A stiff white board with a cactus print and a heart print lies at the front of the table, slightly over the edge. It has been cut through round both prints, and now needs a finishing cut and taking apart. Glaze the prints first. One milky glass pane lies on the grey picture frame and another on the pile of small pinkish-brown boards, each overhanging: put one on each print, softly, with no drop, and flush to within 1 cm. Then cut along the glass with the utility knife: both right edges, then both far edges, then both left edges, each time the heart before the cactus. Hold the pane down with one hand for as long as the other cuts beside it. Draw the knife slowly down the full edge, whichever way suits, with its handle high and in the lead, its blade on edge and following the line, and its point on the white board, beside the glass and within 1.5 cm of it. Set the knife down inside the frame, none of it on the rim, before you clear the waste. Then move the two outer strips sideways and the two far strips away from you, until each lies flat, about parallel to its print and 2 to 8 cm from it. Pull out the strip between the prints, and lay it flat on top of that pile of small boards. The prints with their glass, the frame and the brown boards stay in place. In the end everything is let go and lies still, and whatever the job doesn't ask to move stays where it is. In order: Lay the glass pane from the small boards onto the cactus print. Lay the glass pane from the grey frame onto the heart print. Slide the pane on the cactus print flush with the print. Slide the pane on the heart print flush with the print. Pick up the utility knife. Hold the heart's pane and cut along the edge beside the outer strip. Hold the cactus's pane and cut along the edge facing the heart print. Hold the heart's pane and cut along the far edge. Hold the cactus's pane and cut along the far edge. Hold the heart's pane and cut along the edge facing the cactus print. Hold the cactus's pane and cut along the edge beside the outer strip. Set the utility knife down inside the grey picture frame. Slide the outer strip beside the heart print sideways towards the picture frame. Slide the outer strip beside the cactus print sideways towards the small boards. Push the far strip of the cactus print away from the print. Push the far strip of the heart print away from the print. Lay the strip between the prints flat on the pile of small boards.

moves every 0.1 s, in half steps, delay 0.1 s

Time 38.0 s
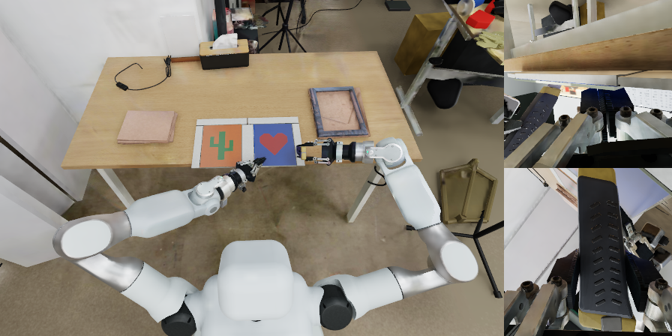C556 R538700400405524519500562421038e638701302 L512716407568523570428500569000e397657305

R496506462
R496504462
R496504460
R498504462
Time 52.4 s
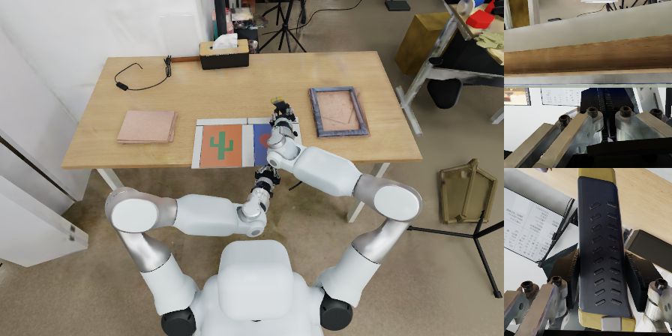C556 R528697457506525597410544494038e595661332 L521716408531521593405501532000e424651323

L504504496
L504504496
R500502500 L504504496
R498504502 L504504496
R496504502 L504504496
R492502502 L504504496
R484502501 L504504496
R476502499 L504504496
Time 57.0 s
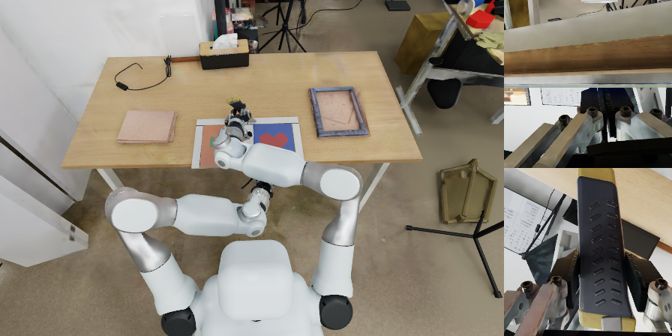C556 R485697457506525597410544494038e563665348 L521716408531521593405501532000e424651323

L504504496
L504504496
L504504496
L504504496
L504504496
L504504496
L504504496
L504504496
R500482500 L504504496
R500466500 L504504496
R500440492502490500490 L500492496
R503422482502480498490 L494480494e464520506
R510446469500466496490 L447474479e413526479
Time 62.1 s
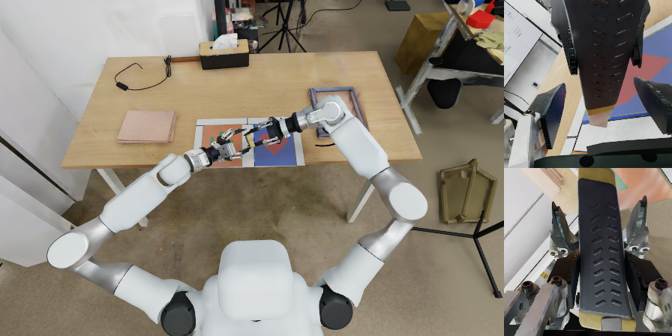C556 R492691406408539490534563430037e607677337 L497697417578517560536567435060e374692308

L506504506500500500460
L504502502500500500460
L502502500500500500460
L502502500500500500469
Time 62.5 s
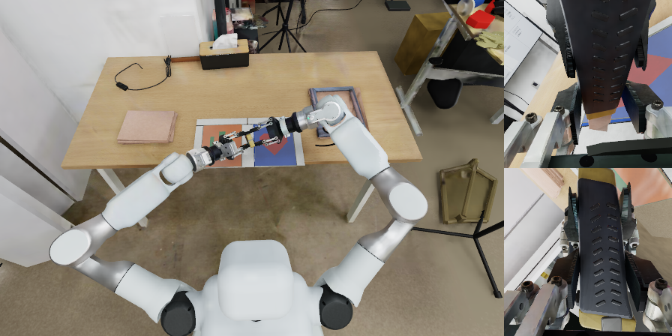C556 R492691406408539490534563430037e607677337 L499697418578517560536567435032e375692310

L502502500500500500469
L502502500500500500469
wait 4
R500500498500500500520
R500500498500500500520
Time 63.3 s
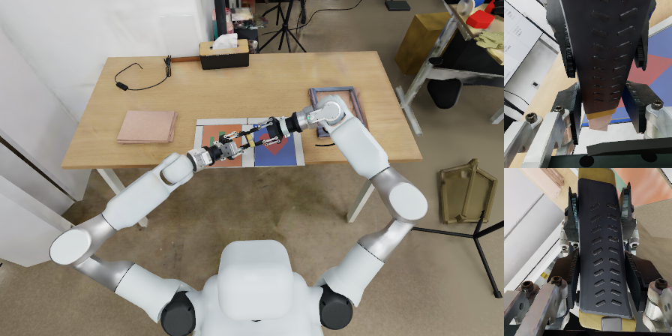C556 R492691406408539490534563430038e607677337 L499697418578517560536567435032e375692310

R500500498500500500517
R500500502500502500506
hold
hold
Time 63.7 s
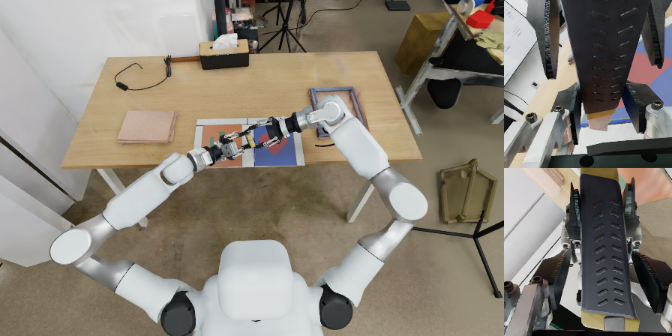C556 R491691406408539490534563430056e607677337 L499698418578517560536567435032e375692310

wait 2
R516494501
R532486504
R558476507
R574468510498504502500
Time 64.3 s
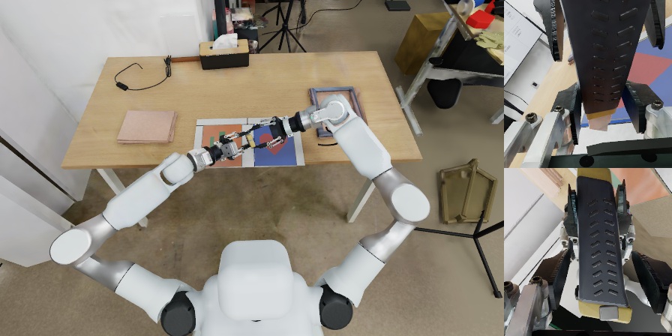C556 R496690406409539490535562430056e609678335 L499698418578517560536567435032e375692310

R550500495486526505476 L483500513496490500490
R517536475474548507476 L468500526494478500490
R481564453465548508468 L447496543492464500490
R453564449465546510480 L435496550490454501490
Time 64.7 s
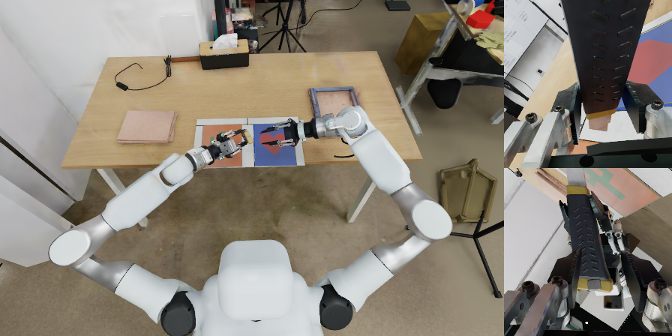C556 R505691406406534509511553416033e620680324 L493698423570519569544565437032e375691310

R428554462467546512483 L431494554488450501490
R414542469469546514491 L437492553488450499490
R405540475471546516493 L437492555490450497490
R401538476473544518500e467466524 L433492556490450497490e543436520
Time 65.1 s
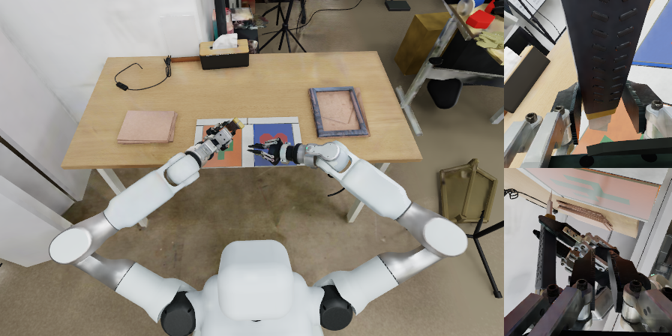C556 R491699404412528537471530409012e625682317 L478698435540527588565559452032e378686312

R399542476473544520500e445454545 L433494558490450495490e553424521
R403542478475544523500 L424490562492448498490
R421548483481532519492 L424492562490448495490
R440554495487522511492 L426494562490448493490e578438538
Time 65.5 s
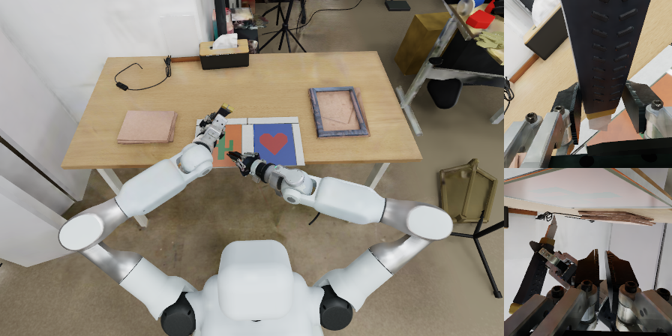C556 R473705402424523561439506421006e615675326 L463698446506533594581553476032e388675318

R471546508492512506500 L443508553494458494490e573442526
R486538507 L450516541498466496490
R499530514 L471534522498482498490
R497532514 L494540508e520484501
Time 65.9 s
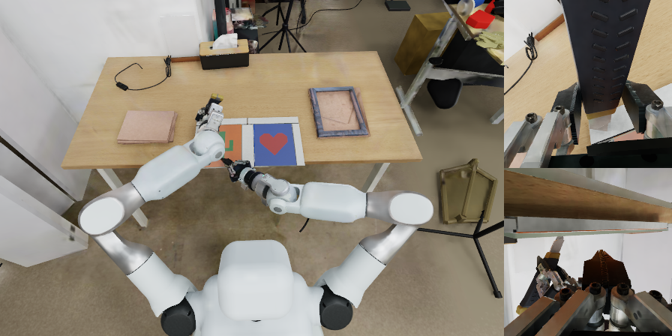C556 R467714404428523566433500426000e607673334 L452701455482538591587549497032e400667324

R497522512 L500532500e519474491
R500516508 L500516498
R500506504
R498506502 Le506492498
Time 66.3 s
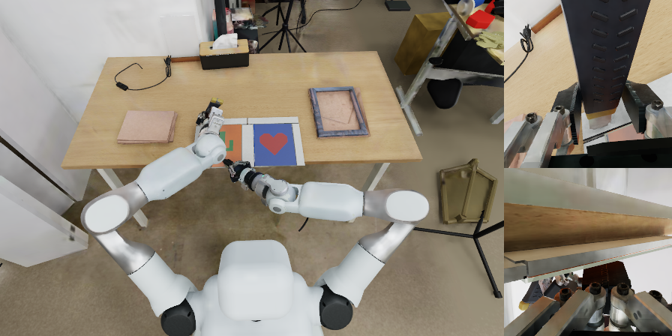C556 R467717405428523566433500426000e606675336 L452706455481538590587549497032e402664323

R498506502 Le506492498
R500506502
R500506500 L504498500
R500506500
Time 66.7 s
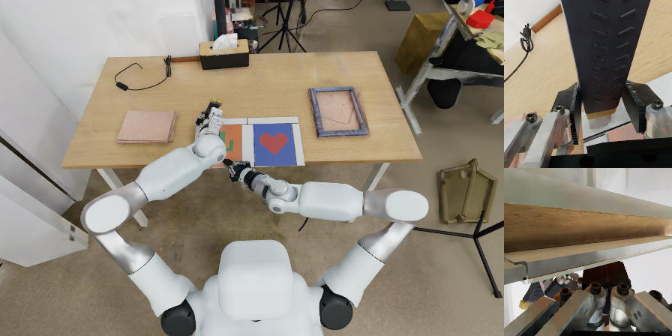C556 R467717405428522566433500426000e606675336 L451706455481538590587549498032e402664323

R500504500
R500504500
R500504500
R500504500
R500504500
L498500502
L498504502
L500506502e516482495
L504510502e522476493
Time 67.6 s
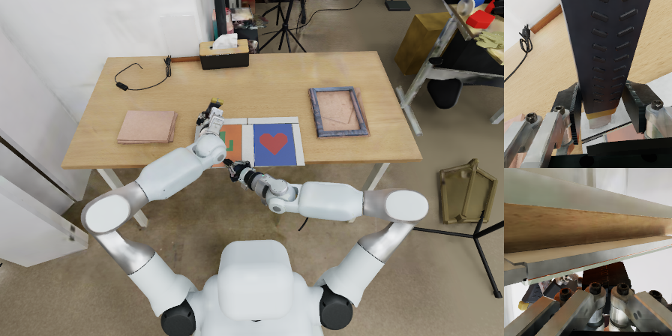C556 R467717406428522566433500426000e606675336 L452706456481538591587549498032e403663323

L512510499
L516512499
L528512500
L536510500e538482508
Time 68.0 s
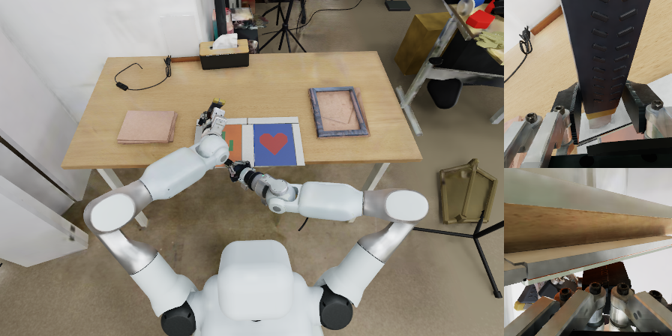C556 R467717406428522566433500426000e606675336 L454707456480537591587549499032e408659323

L540510500e542478506
L536508500
L532508500
L536508500
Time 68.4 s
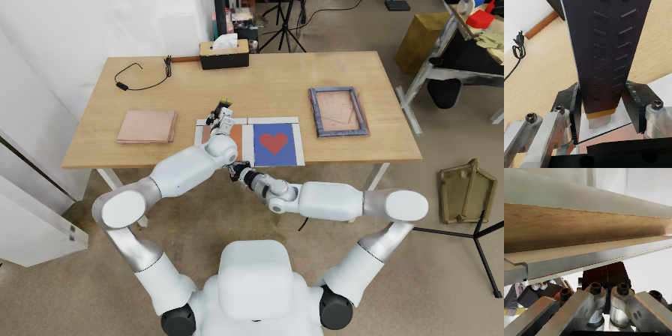C556 R467717406428522566433500426000e606675336 L462707456481537591587549498032e415656325

L538506500
L536506500e533490510
L536502500e534490508
L536502500
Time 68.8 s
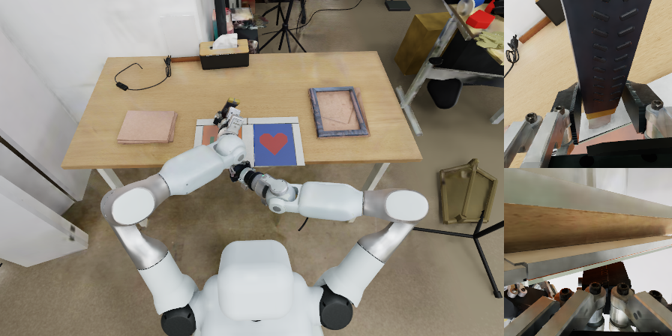C556 R467717406428522566433500426000e606675336 L468707456481537591587549498032e420655326

L534506502
L534510502
L534512502
L538510500
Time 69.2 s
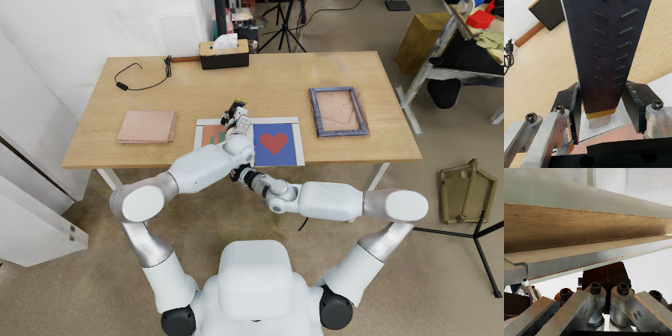C556 R467717406428522566433500426000e606675336 L475707457481537591587549498032e425655328

L538508500
L538510500e517514523
L536512500e513518525
L536516500
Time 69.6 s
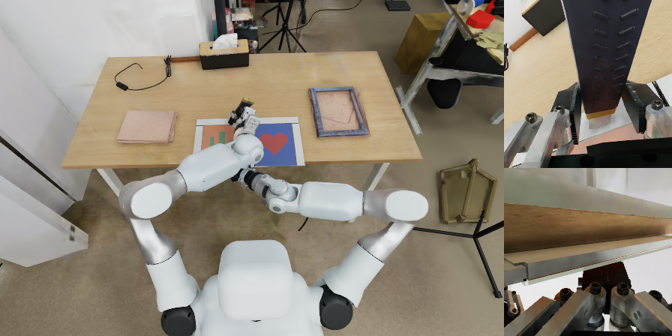C556 R467717406428522566433500426000e606675336 L483707457481537591587549499032e430656332

L538518500
L534518500
L526518499e507518520
L522518497e501520522
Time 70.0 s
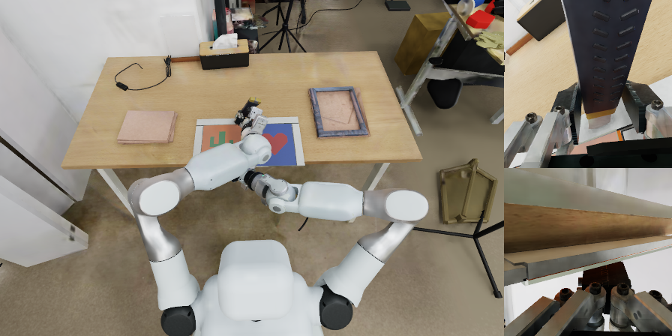C556 R467717406428522566433500426000e606675336 L488707457480536591587549499032e433657334

L520516497
L520514497
L522514497
L516514497
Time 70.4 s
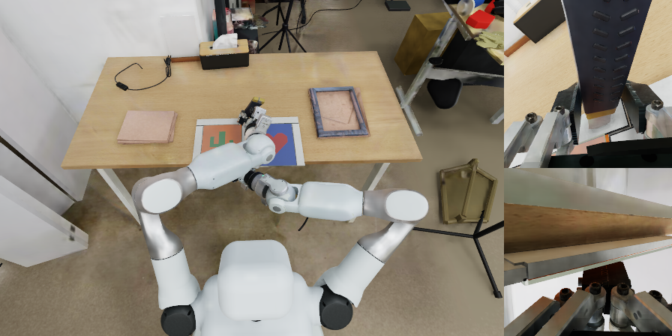C556 R467717406428522566433500426000e606675336 L491707457481536591587549499032e434659336

L512516499e499518516
L514516499e499520518
L510516499
L506514496
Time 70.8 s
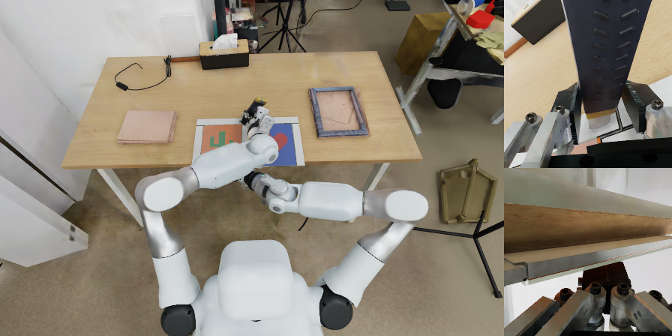C556 R467717406428522566433500426000e606675336 L493707458481536591587549499032e435660338

L506514496
L506514496
L504514498
L504514498
L500500500500500500490
hold
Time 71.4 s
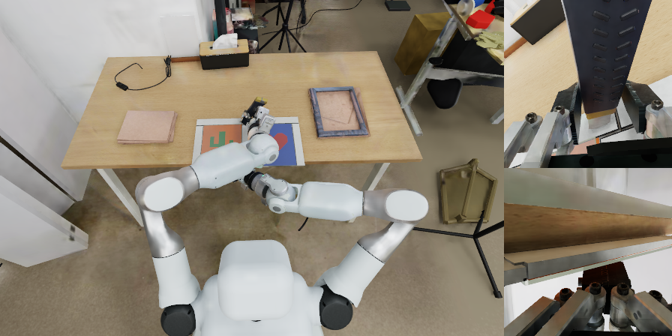C556 R467717406428522566433500426000e606675336 L494707457481537591587549499032e434660338

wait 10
L500482500
L500464500
R500494500 L502444496500516502490
R500484500 L504428492504530502490
R524474499 L495448486504540504490
